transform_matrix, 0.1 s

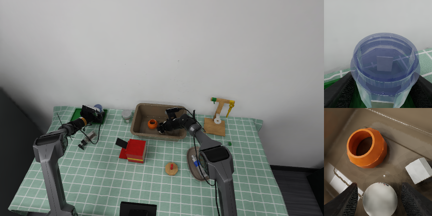R 504 -24 41, 32 53 -78, 53 -79 -32, 51. L 596 380 29, 86 -30 -41, -33 -94 -1, 61. Camera -58 -51 872, 65 4 -76, 7 -100 1
right matrix: 0.784 0.531 0.322 0.504 0.314 -0.786 0.532 -0.024 0.536 -0.316 -0.783 0.041; gripper: 0.051
left matrix: 0.383 -0.333 0.862 0.596 -0.142 -0.943 -0.301 0.380 0.913 -0.007 -0.408 0.029; gripper: 0.061

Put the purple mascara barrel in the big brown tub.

right matrix: 0.784 0.531 0.322 0.503 0.314 -0.786 0.532 -0.024 0.536 -0.316 -0.783 0.040; gripper: 0.052
left matrix: 0.389 -0.337 0.858 0.594 -0.144 -0.942 -0.305 0.380 0.910 -0.005 -0.414 0.029; gripper: 0.062
